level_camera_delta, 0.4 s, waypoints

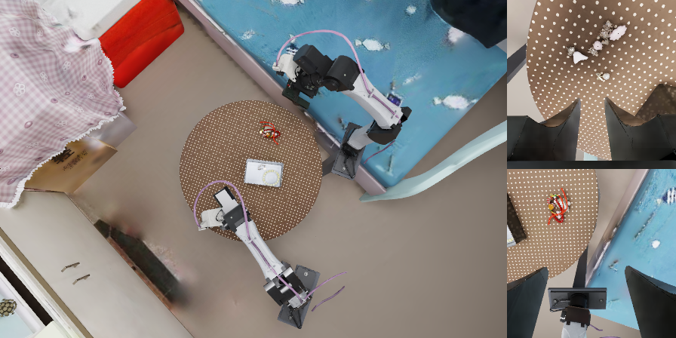R 146 1098 396, -45 88 16, 36 1 93, 87. L -63 1309 -12, -22 98 -4, -19 0 98, 27. Camera 1405, -1 99 12, 100 1 0

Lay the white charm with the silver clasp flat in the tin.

R500500500 L478538462504444494499
